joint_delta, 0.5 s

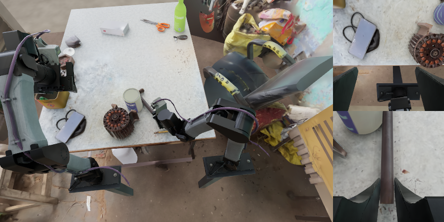R joints 59 102 35 39 24 12, 269 11 42, 77 47 -43, 53 -85 1, 20. L joints 10 84 111 -86 4 11, 275 351 322, 51 1 -86, -2 -100 -3, 87. Camera -158 -12 861, 48 -3 -87, -9 -100 -2

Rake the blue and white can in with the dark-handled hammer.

R500504500498493500480
